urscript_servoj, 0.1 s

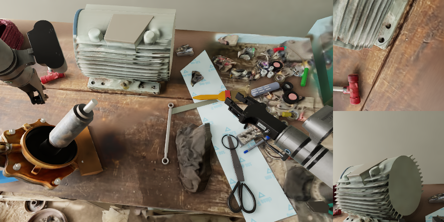R joints 1 111 -81 -109 -99 -52 145, 436 -123 192, 73 66 -19, 60 -75 -28, 38. L joints -47 -65 88 87 125 114 -140, 414 400 191, 30 25 -92, -83 -41 -38, 19. Camera 127 33 648, 49 5 -87, 9 -100 0
servoj([0.0139, 1.9354, -1.4169, -1.8963, -1.7229, -0.9106, 2.5277]) # right
rq_move(99) # right
servoj([-0.8193, -1.1415, 1.5284, 1.5177, 2.1864, 1.9879, -2.4415]) # left
rq_move(177) # left

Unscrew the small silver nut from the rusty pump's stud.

servoj([0.0178, 1.9298, -1.4612, -1.9102, -1.6939, -0.9027, 2.5397]) # right
rq_move(103) # right
servoj([-0.9053, -1.0945, 1.6221, 1.4942, 2.1250, 2.0388, -2.4307]) # left
rq_move(182) # left
